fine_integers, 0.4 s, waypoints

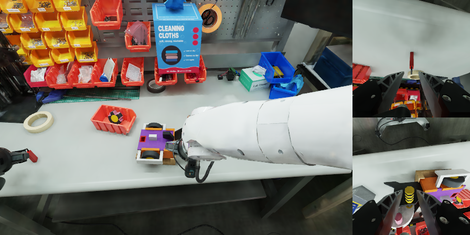R 465 -57 98, 44 6 -89, 15 98 13, 32. L 520 506 93, 68 8 -73, -10 99 1, 32. Camera 96 17 658, 68 -8 -73, -12 -99 0
46528,-5709,9834,2382,26747,1368,3160,51987,50621,9316,-1228,23816,559,3151

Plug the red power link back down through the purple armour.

44981,-6938,12463,2382,26788,1365,7162,53579,50827,6734,-1086,23753,519,3154
